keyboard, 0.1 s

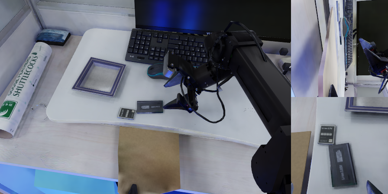R 62 479 369, -75 66 1, 10 10 99, 79. L -27 547 135, 16 11 98, 2 -99 11, 4. Camera 559, 0 80 60, 100 0 0

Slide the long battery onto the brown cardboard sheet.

R> a9 f8 w3 q1 j3 L> a1 w2 x4
